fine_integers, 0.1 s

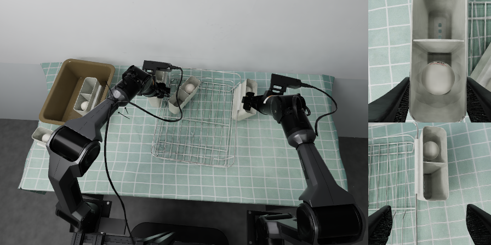R 366 -247 213, 48 7 -87, -10 -99 -14, 74. L 443 118 134, 41 -1 -91, -8 -100 -3, 52. Camera -16 -29 908, 40 3 -92, 6 -100 0
36551,-24742,21287,-29353,2060,-7471,7365,44286,11796,13370,-30574,1259,-6615,5173

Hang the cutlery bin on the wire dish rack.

36565,-24748,21311,-29353,2076,-7479,7424,44489,11381,11843,-30659,1151,-6683,3612
